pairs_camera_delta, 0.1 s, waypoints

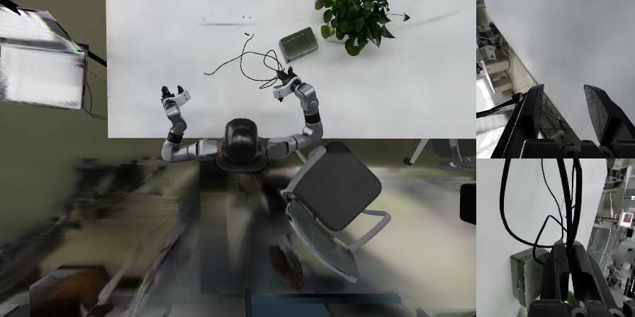R 170 -358 1096, -54 -64 55, -27 -48 -83, 4. L -317 -301 1168, -34 -70 63, 25 58 78, 40. Camera 1333, 0 3 -100

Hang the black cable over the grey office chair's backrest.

R: position x=+1 y=+0 z=+0 rotation rx=-0.2 ry=-0.2 rz=+0.0 grip=-4 | L: position x=-1 y=+0 z=+0 rotation rx=+0.1 ry=+0.7 rz=+0.1 grip=+1
